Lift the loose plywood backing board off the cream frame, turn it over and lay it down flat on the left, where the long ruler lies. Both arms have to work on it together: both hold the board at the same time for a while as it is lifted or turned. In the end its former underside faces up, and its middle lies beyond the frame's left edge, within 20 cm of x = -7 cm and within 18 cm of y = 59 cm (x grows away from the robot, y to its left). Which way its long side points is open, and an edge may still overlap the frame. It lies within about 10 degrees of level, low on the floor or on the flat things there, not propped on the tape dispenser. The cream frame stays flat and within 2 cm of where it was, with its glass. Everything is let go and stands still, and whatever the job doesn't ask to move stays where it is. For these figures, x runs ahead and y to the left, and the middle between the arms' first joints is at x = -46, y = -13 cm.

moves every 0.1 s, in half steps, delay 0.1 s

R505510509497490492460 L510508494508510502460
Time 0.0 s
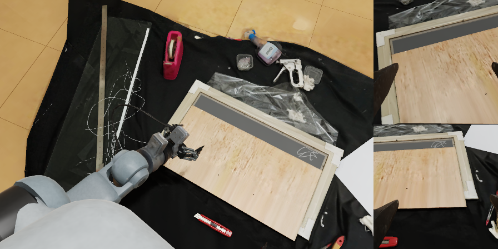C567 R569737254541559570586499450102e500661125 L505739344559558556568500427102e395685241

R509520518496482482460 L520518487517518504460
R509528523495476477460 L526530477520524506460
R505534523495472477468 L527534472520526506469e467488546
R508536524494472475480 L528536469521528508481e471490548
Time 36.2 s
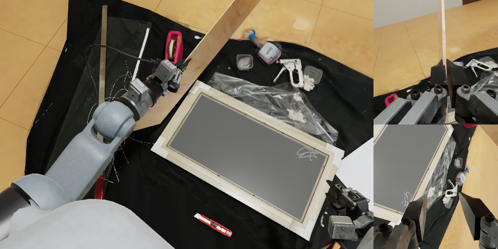C567 R587691288481567572488426566039e585647146 L500684384563518576574515435003e401690255

L442490531488486484498
L441494527488488484498
L438498524487486482498
L438498524489486483498e488492491
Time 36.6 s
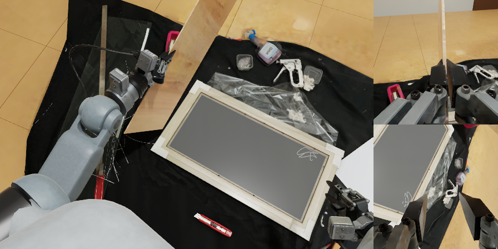C567 R587691288481567572487426566039e585647146 L487683390557518580581499442003e401690253

L438498522488488481498e477488493
L433502520488488484498
L434504519488486484498
L433504518488486481498
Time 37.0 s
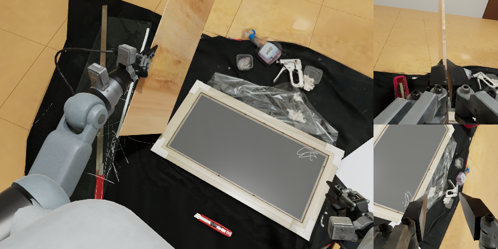C567 R587691288481567572487426566039e585647146 L474683394552519583585483451003e399689251

L432506516490488480498e475486490
L432506516491488482498e464480494
L431512514488488484498
L430510513488486481498
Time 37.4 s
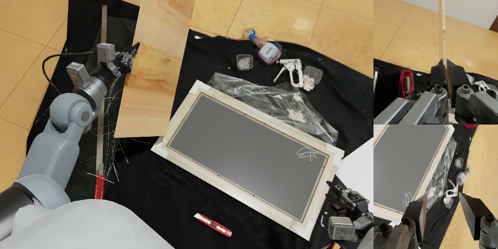C567 R587691288481567572487426566039e585647146 L460685397547519586586467461003e397687248

L428510514491486482498e483488487
L432516512490486480498e472482489
L429518511489486483498
L430518508491486482498
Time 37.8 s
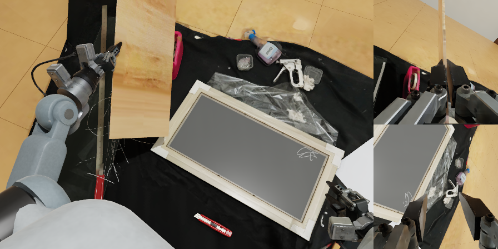C567 R587691288481567572487426566039e585647146 L446687399540520589584453473003e395686245

L430520508493486481498
L431524507491486482498e481486488
L429524506491486482498e473482491
L457514503496492490498
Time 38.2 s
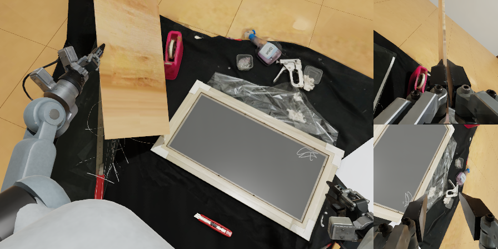C567 R587691288481567572487426566039e585647146 L432692401533521592579440485003e395685243

L459516502495490489498
L448522504494486483498e496496490
L432530504494484483498e492494491
L459522502496490490498
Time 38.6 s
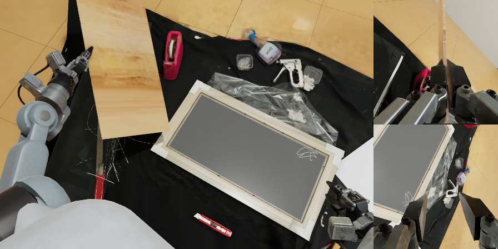C567 R587691288481567572487426566039e585647146 L421696401527522594574432495003e394684241

L461524501496488490498
L453532501495486484498e502500492
L439540500494482483498e499496494
L461528501496488490498
